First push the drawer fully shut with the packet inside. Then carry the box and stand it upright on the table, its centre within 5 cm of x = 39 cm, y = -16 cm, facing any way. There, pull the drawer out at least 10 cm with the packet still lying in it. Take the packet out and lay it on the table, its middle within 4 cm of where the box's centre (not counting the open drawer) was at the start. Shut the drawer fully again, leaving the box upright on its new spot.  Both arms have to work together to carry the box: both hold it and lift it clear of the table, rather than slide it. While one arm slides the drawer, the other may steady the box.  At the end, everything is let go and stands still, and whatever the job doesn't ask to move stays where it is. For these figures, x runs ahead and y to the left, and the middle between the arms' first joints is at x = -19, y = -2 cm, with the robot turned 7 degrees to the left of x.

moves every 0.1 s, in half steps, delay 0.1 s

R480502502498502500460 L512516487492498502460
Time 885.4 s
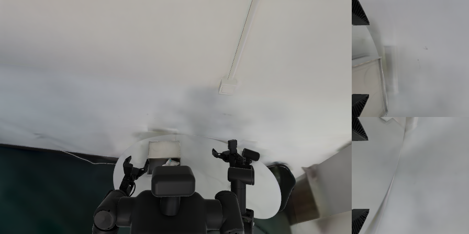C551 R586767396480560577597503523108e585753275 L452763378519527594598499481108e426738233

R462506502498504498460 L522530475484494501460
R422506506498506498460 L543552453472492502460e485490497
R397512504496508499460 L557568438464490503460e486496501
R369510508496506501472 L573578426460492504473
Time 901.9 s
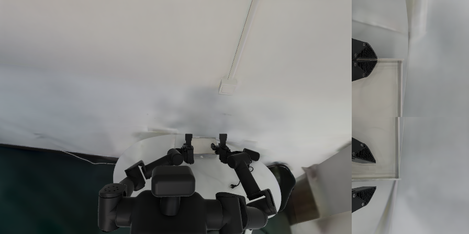C551 R589789413499571570600500501043e612734288 L531792414501571570600500499004e455741331

R483480434510500500500
R461508406514498499500
R450522392520498500500
R427552392521498502500
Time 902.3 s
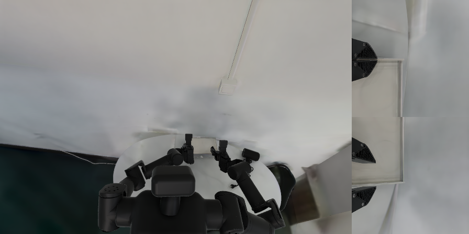C551 R585785401500562578600499500043e613734275 L531792414501571570600500499004e455741331

R410566408521498504500e442534393
R400574437517498505500e427550429
R407572464517500505500
R431554483513498504500
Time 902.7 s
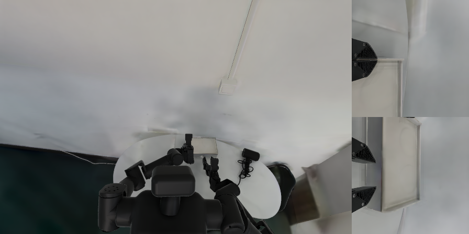C551 R567797388500546589600499500043e603740257 L531792414501571570600500499004e455741331

R449540488507498503500
R477514498
R489506498
hold
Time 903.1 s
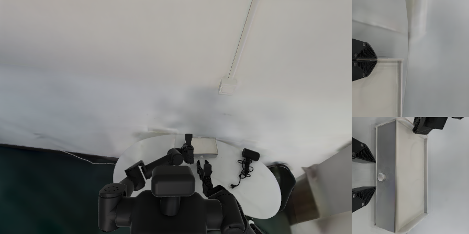C551 R561802386499543590600500501043e596745256 L531792414501571570600500499004e455741331

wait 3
R497512517500504500495
R496522533500506500495
R496518540
R499512537
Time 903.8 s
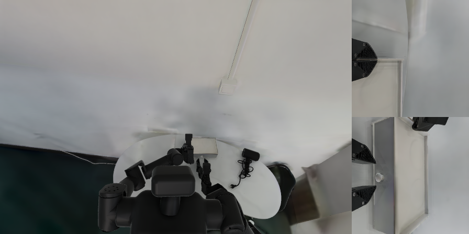C551 R561805391501543590600500498039e593747259 L531792414501571570600500499004e455741331

R500506520500502500461
R499504506500502500461
R498504498500500500472
R500504498500500500483
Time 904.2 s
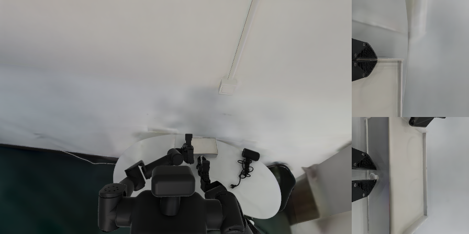C551 R561805394502542591600500498018e592749262 L531791414501571571600500499004e455741331

R500504498498500500483
R500504498498500500483
hold
hold
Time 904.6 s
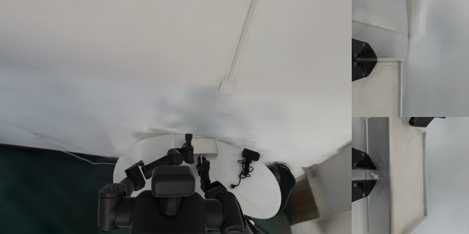C551 R561805394502542591600500498018e592749261 L531791414501571571600500499004e455741331

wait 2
R499504474
R498504449
R499506423
R498508409
R496510401
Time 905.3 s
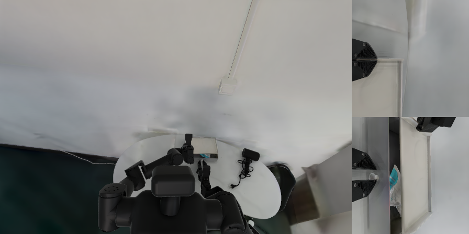C551 R560806381502542591600500498018e594745253 L531791414501571570600499499004e455741331

R498512400
R498512421e497472444
R498510439e493478455
R499506465
